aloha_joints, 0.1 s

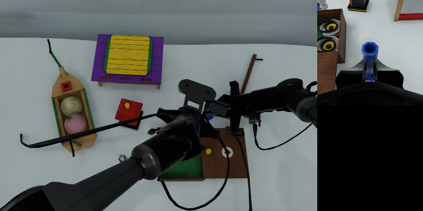R joints -2 142 -92 62 59 54, 443 -120 44, 4 76 -64, 100 -5 0, 11. L joints -49 127 -91 27 37 -48, 388 -48 136, 49 -14 -86, 31 95 2, 10. Camera 163 18 791, 36 2 -93, 6 -100 0
[-0.850, 2.210, -1.597, 0.477, 0.646, -0.843, 0.10, -0.038, 2.475, -1.612, 1.074, 1.038, 0.948, 0.11]

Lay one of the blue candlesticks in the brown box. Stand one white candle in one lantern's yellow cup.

[-0.858, 2.159, -1.408, 0.618, 0.551, -1.069, 0.00, -0.036, 2.470, -1.600, 1.076, 1.036, 0.947, 0.00]
